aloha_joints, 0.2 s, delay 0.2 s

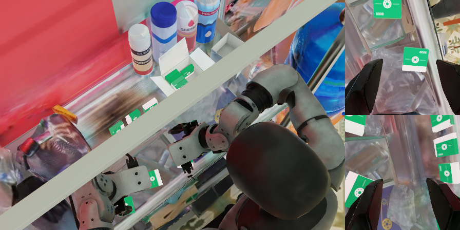R joints -91 -36 62 -29 94 74 -43, 260 24 57, 53 39 -76, 85 -19 49, 46. L joints -85 95 -73 -14 -25 7 -80, 225 196 64, -10 -27 -96, -94 33 0, 59. Camera 15 222 959, 31 -24 -92, -61 -79 0
[-1.477, 1.657, -1.271, -0.246, -0.438, 0.122, -1.392, 0.72, -1.580, -0.628, 1.079, -0.501, 1.647, 1.299, -0.753, 0.56]

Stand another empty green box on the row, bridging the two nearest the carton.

[-1.477, 1.657, -1.271, -0.246, -0.438, 0.122, -1.392, 0.73, -1.826, -0.598, 1.222, -0.495, 1.491, 1.362, -0.304, 0.73]
